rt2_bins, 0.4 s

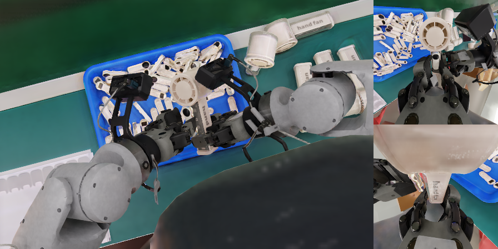R 290 -17 177, 6 74 -67, 32 -65 -69, 39. L 313 7 227, 33 -65 -69, -26 -76 59, 15. Camera 183 42 1022, 16 -4 -99, -26 -96 0

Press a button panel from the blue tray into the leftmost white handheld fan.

0 129 127 127 128 128 128 255 131 122 122 128 128 128 255
